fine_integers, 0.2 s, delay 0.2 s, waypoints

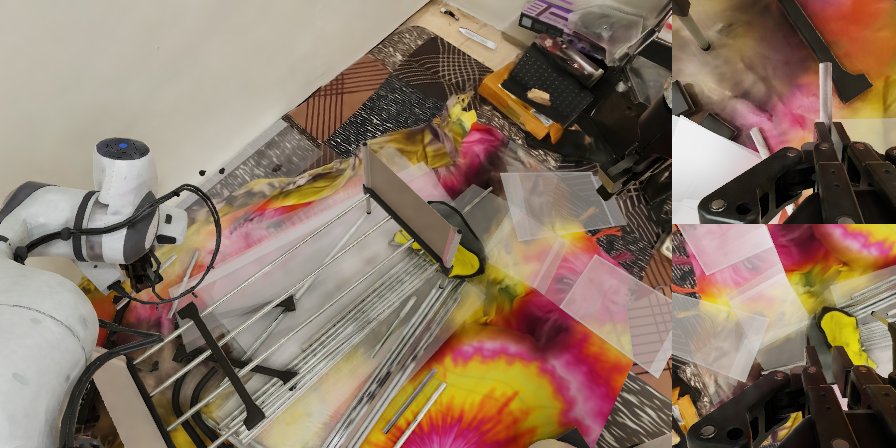R 346 -467 381, -1 -1 -100, 1 100 -1, 16. L 652 242 80, -15 36 -92, 92 39 0, 7. Camera 242 11 890, 40 -20 -90, -44 -90 0
34649,-46673,38096,-230,-31317,109,1554,65169,24248,8010,-15460,-23221,-3146,696

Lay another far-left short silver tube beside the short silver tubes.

34610,-46691,38127,-248,-31349,14,1579,60796,18630,14765,-15357,-23233,-3067,34
